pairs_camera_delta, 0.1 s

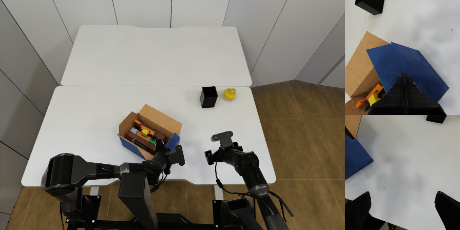R 184 147 867, -21 0 98, 95 -26 20, 87. L -18 149 885, 23 -16 96, 23 97 11, 0. Camera 997, 3 -54 -84

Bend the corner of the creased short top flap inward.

R: position x=+0 y=+0 z=+0 rotation rx=+0.1 ry=+0.0 rz=-0.1 grip=-1 | L: position x=+2 y=+0 z=-14 rotation rx=+0.0 ry=+1.7 rz=-0.4 grip=+1
